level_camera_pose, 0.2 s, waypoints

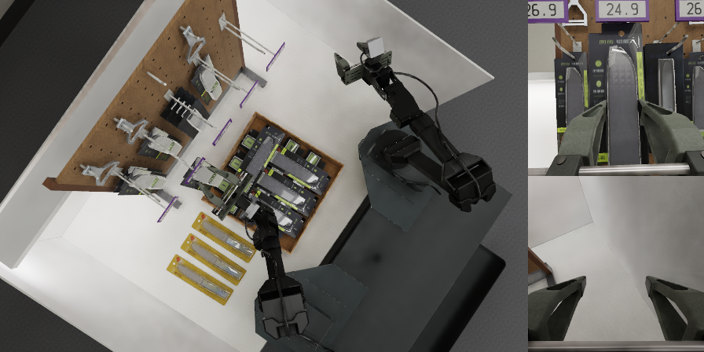R 249 1164 421, -41 56 72, 89 9 44, 69. L -148 1068 50, -74 -41 53, 59 0 81, 38. Camera 1436, 0 100 5, 100 0 0
R562791355459556572589509544069 L463767263426459553559500581038

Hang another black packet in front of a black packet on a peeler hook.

L461766264426458553558501581000
